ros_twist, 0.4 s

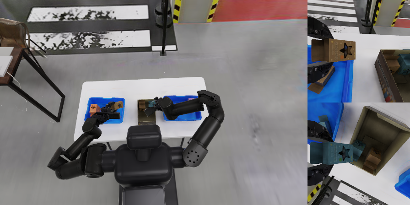R 479 -113 208, 52 8 -85, 73 48 49, 50. L 482 238 174, 70 -25 -66, -69 -2 -72, 50. Camera -140 -38 1397, 46 -3 -89, -5 -100 1

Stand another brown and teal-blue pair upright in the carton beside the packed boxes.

right_twist: {linear: {x: -0.007, y: 0.053, z: -0.011}, angular: {x: -0.52, y: -0.03, z: 0.51}}
right_gripper: {position: 0.046}
left_twist: {linear: {x: -0.003, y: -0.021, z: 0.007}, angular: {x: 0.42, y: -0.13, z: -0.35}}
left_gripper: {position: 0.045}
